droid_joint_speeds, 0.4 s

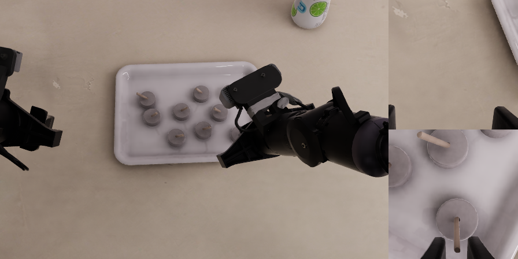R joints 35 105 -46 7 12 -6, 301 -95 51, 36 25 -90, 56 -83 -1, 12. L joints -19 69 -37 3 31 -3, 273 230 139, 49 -14 -86, -27 -96 1, 59. Camera 6 -1 696, 42 -1 -91, 4 -100 3

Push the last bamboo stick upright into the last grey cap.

[-0.28, -0.51, 0.12, -0.11, 0.32, 0.07, 0.40, 0.00, 0.00, 0.00, 0.00, 0.00, 0.00, 0.40]
